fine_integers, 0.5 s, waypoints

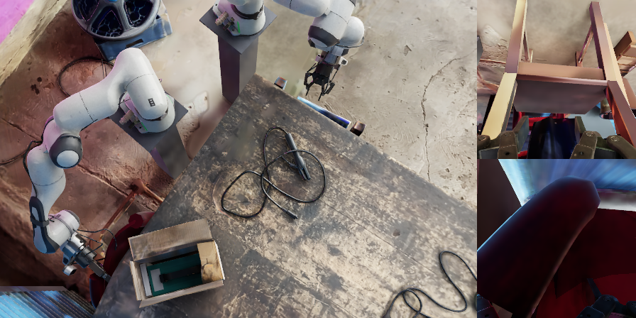R 290 -864 -105, 99 0 -17, -17 -5 -99, 88. L 372 311 -286, 24 -74 -62, 95 31 0, 57. Camera 671 -555 2015, -15 18 -97, 75 66 0
28977,-86406,-10526,-13693,13046,-11541,8780,37209,31057,-28624,13701,18875,-6635,5714

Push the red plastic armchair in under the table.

32075,-88370,-11908,-13830,13242,-11395,8780,37187,31034,-28657,13628,18912,-6549,5678
